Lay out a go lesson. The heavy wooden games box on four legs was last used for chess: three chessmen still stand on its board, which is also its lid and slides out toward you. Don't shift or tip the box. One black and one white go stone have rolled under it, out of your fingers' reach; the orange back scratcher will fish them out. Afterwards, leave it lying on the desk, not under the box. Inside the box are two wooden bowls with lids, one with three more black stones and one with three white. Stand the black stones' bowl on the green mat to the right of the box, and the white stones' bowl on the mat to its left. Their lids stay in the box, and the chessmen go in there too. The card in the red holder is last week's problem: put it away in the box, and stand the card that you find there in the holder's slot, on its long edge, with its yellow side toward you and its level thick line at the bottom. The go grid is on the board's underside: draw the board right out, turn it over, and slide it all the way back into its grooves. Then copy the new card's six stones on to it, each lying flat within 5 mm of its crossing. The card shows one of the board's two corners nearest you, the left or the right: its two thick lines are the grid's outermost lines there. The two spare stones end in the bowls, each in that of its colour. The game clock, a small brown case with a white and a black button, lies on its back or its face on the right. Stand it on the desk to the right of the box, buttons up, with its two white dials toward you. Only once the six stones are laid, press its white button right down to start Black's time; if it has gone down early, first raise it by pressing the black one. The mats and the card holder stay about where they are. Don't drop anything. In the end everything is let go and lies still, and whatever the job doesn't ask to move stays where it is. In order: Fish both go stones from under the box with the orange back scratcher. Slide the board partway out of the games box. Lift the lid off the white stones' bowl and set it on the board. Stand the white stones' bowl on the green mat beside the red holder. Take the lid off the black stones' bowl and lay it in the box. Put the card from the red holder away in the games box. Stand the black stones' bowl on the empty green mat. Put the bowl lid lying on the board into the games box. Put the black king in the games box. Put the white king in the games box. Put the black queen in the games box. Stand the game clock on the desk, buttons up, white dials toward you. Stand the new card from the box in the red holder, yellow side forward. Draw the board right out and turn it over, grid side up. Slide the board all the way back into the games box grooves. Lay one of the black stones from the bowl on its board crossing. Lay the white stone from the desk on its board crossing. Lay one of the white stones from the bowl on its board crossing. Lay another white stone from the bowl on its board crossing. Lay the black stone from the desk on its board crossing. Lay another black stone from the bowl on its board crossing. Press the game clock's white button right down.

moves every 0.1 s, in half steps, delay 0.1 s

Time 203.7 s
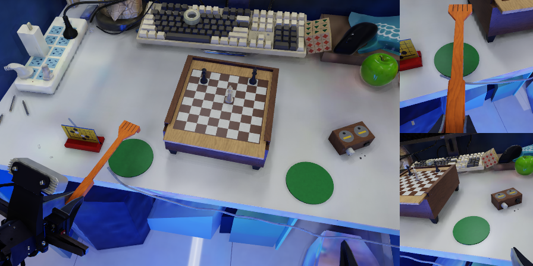C554 R556615290490515598598516508088 L451629310537551578590500457015

L529514492504484498490
L543522486504484499490
L554530479502482500490
L529514490504484498490
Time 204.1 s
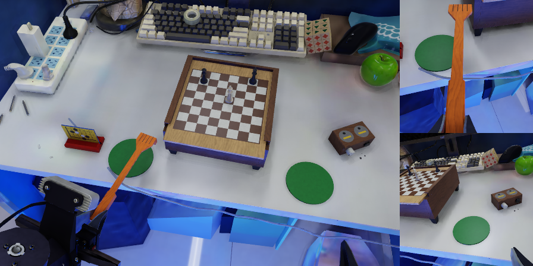C554 R556615290490515598598516508088 L459633307534551579592501460015

L531508492505482495490
L545516486504482498490
L556526479504482498490
L531514490504486498490
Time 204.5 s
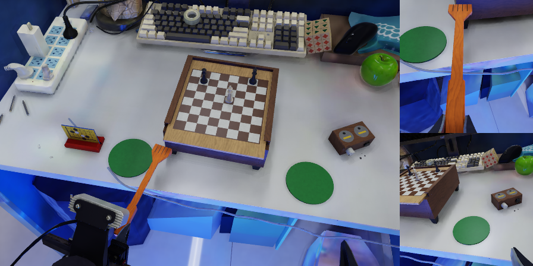C554 R556615290490515598598516508088 L468637303529551581594501466015

L531514490506486497490
L542518484506484499490
L555528477504484499490
L527516488504484499490
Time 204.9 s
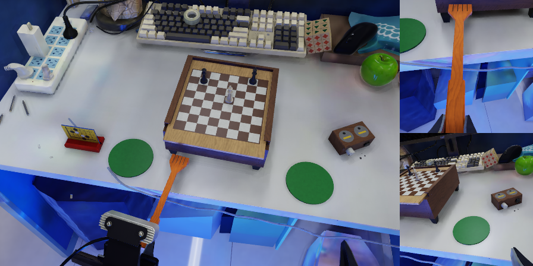C554 R556615290490515598598516508088 L480642299525550583596499471015

L523522487504486501490
L532530484506484503490
L536534481504486503490
L512530496506488501490
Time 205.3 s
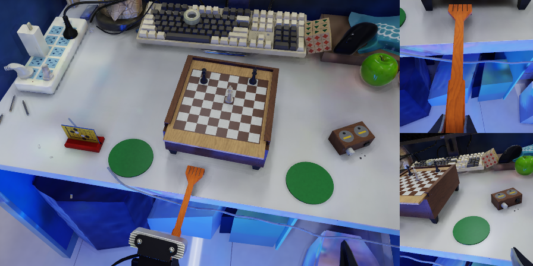C554 R556615290490515598598516508088 L487646295522551584597499475015

L493528509506492501490
L492516531506494503490
L498504551506496503490
L503502558506498503490
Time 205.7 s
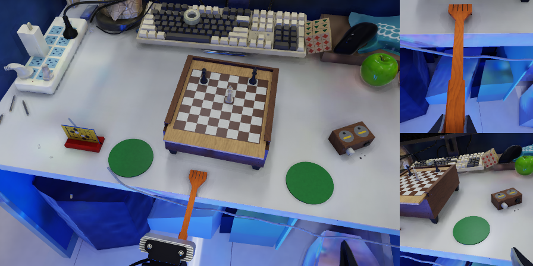C554 R556615290490515598598516508088 L488651299519550585598498480015

L507502556
L506496546
L503490538
L502490532
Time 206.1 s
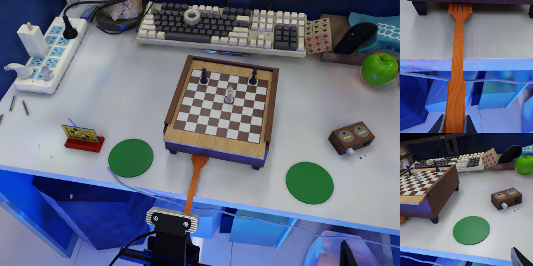C554 R556615290490515598598516508088 L490650307519549585598498479015

L502488532
L504492548
L506496562
L509500569
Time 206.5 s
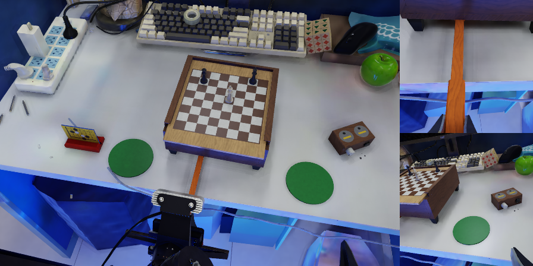C554 R556615290490515598598516508088 L492648315519549585598498479015

L509502567
L511502567
L511502567
L505508542
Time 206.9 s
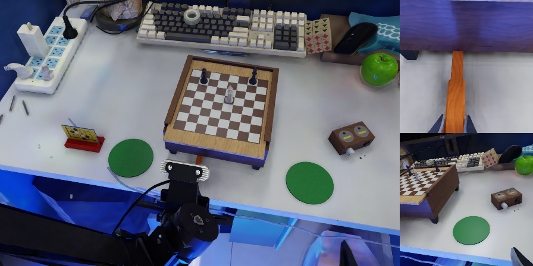C554 R556615290490515598598516508088 L495648329519549585598498479015

L498514516
L496520501499498504490
L496518502
L489514475
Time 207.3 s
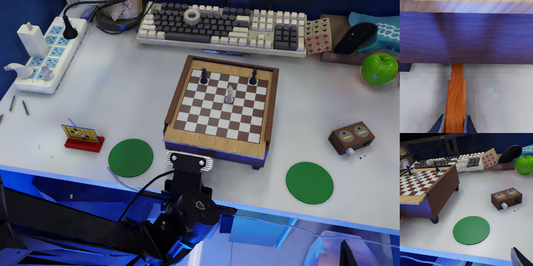C554 R556615290490515598598516508088 L496650331519550585598499478015

L481512448
L479506430
L479504430
L475502433
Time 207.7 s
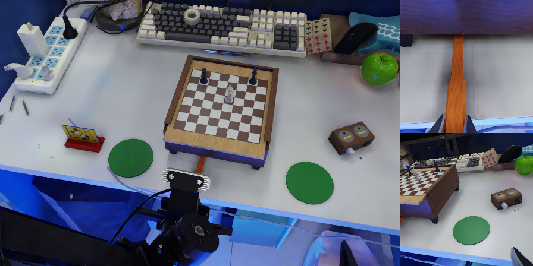C554 R556615290490515598598516508088 L494651321520551584597499477015

L473502433500494502490
L473502433500494502490
L473502433502492504490
L471504433504492503490
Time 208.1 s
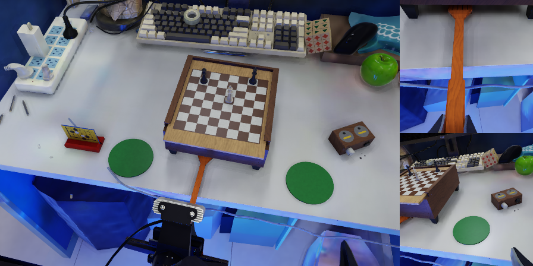C554 R556615290490515598598516508088 L492651306521552583597499477015

L469504433504494503490
L472502455504494503490
L479500475504494503490
L481500492504494503490
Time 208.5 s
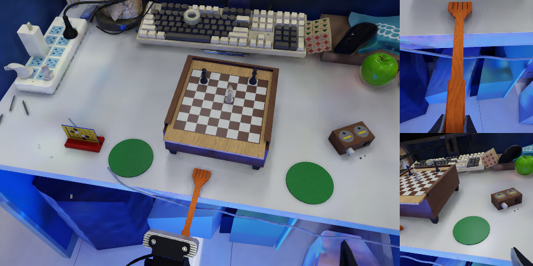C554 R556615290490515598598516508088 L489651296520552583597498477015

L484500498504494503490
L487490506506494503490
L489480509508496503490
L522448499508496503490
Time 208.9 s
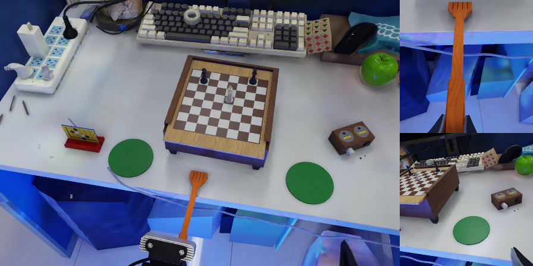C554 R556615290490515598598516508088 L489650296520551583597497478015

L555424487508496503490
L537446487507496505490
L498484496507494509490
L478502505507494509490
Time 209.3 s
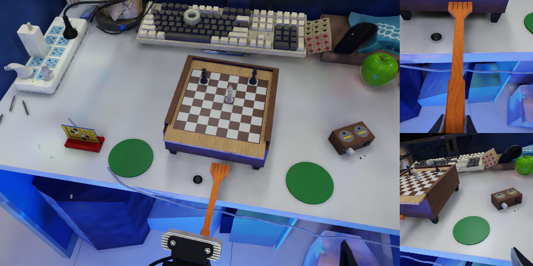C554 R556615290490515598598516508088 L497640294521551584597498477015

L487498506507494505490
L491498505506496503490
L491498505506496503490
L493500505506496503490
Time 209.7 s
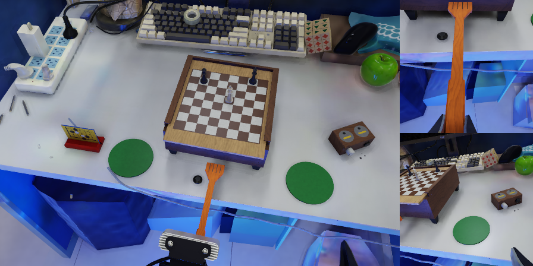C554 R556615290490515598598516508088 L496640294519550584598499478015

L496500502
hold
hold
hold
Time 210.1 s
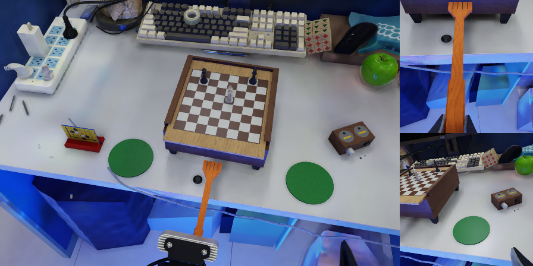C554 R556615290490515598598516508088 L496640294518548586598500480015

hold
L515526494498502500490
L533550488496504501490
L534550485496506501490
L524538495496504497490
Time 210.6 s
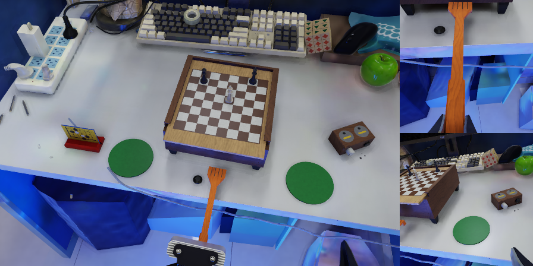C554 R556615290490515598598516508088 L499647293518549585598503478015

L514530502
L513520525
L514510543
L517504552
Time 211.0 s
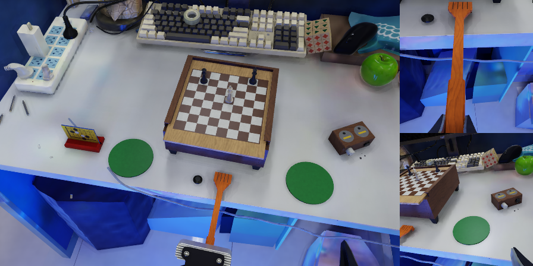C554 R556615290490515598598516508088 L501651297518549585598500479015

L519502552
L518498542
L515492534
L514490528
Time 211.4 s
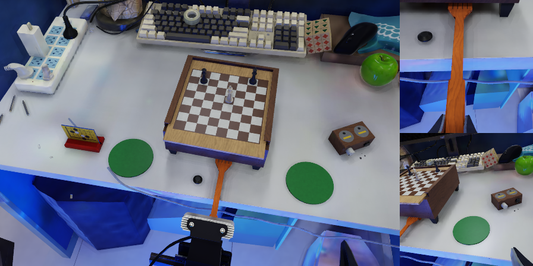C554 R556615290490515598598516508088 L502650305518549585598500480015

L514488528
L517490540
L519494552
L520498558
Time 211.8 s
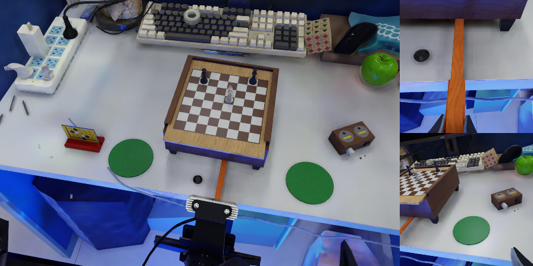C554 R556615290490515598598516508088 L504649313518550585598500480015

L522500560
L524498557
L522498558
L522498558500504498490
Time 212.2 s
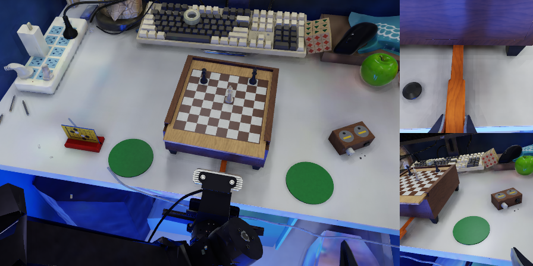C554 R556615290490515598598516508088 L507648325517550585598500480015

L522500558
L517504536
L512508513498506498490
L510512501496506499490
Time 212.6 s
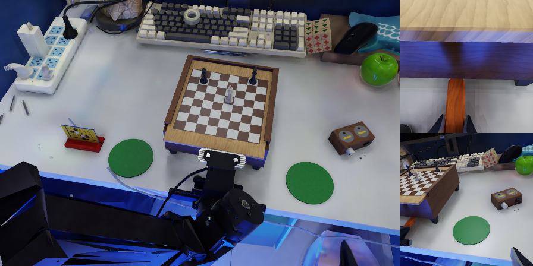C554 R556615290490515598598516508088 L508650332517550585598501480015

L510512501496506499490
L503508475
L496504452
L493502432
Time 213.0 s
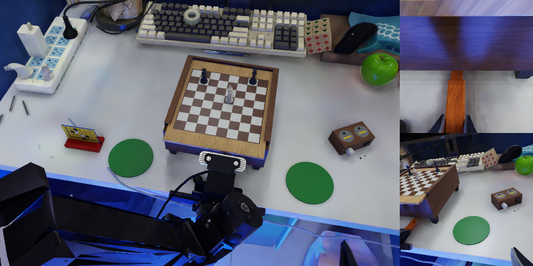C554 R556615290490515598598516508088 L508651330517551584598502479015

L493502430
L489502433
L488502435
L487502433
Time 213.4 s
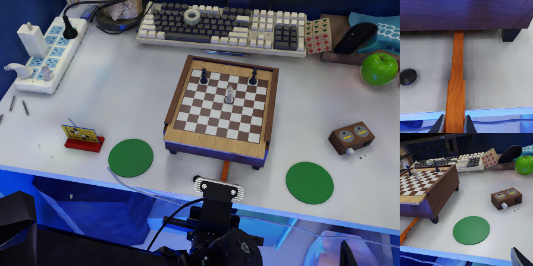C554 R556615290490515598598516508088 L506651316518551584597502478015

L485502433
L485502433
L486500435
L486498437
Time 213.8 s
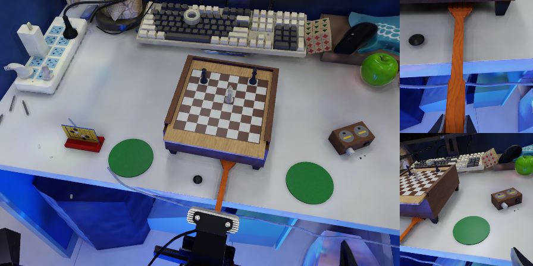C554 R556615290490515598598516508088 L503651303519551584597502477015

L484498438
L486498453
L488498471
L493498489
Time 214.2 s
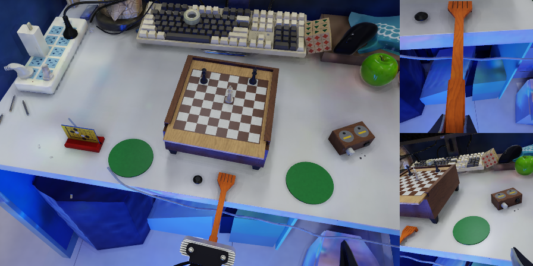C554 R556615290490515598598516508088 L501651294519551584597501477015

L496498497
L498486502
L499476506504500498490
L465448511
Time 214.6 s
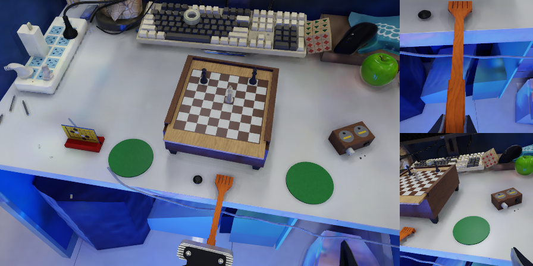C554 R556615290490515598598516508088 L501650293519551584597501477015

L431428513
L449446511
L480482505
L496504499
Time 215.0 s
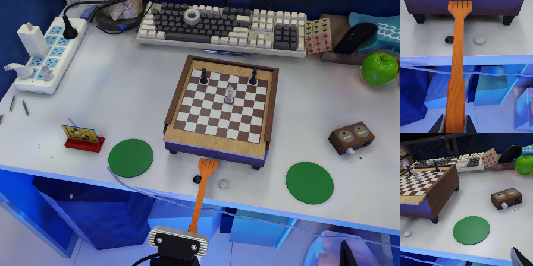C554 R556615290490515598598516508088 L493640295520549585598498478015

L498504500
hold
hold
hold
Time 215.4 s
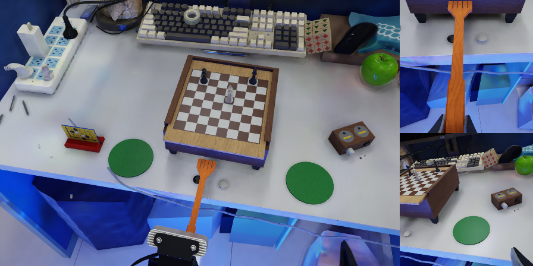C554 R556615290490515598598516508088 L492640295519549585598500478015

hold
hold
hold
hold
